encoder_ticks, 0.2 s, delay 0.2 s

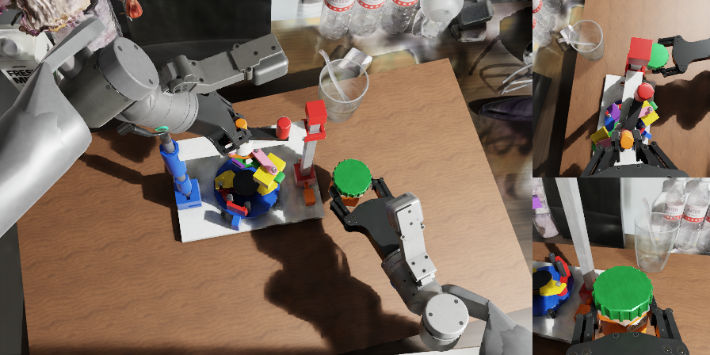R joints -6 54 -50 -111 40 -13 -36, 416 -181 149, 94 21 -26, 22 -98 0, 54. L joints -116 24 119 -83 -83 38 -38, 478 -18 332, 9 -49 -86, -98 -17 -1, 16. Camera 169 19 1042, 31 -7 -95, -23 -97 0
1984,2666,1481,784,2506,1906,1637,54,732,2321,3403,1107,1099,2480,1614,16

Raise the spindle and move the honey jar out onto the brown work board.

2072,2505,1539,941,2521,1971,1611,42,773,2322,3415,1098,1106,2453,1650,4
